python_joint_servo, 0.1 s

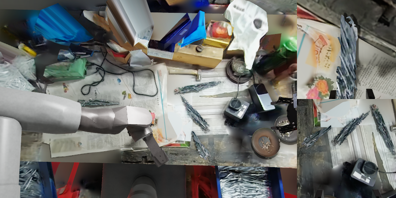R joints 1 98 -19 -90 37 -7 74, 323 -411 259, 1 49 -87, 99 -10 -4, 70. L joints -79 12 123 -96 -3 29 -51, 284 8 44, -1 0 -100, -55 83 0, 43. Camera 219 -18 932, 21 1 -98, 3 -100 0
right.servo_j([0.014, 1.709, -0.328, -1.562, 0.648, -0.125, 1.300])
right.gripper.move(0.070)
left.servo_j([-1.374, 0.201, 2.147, -1.668, -0.060, 0.499, -0.893])
left.gripper.move(0.043)

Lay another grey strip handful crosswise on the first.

left.servo_j([-1.382, 0.290, 2.132, -1.701, -0.088, 0.558, -0.878])
left.gripper.move(0.045)
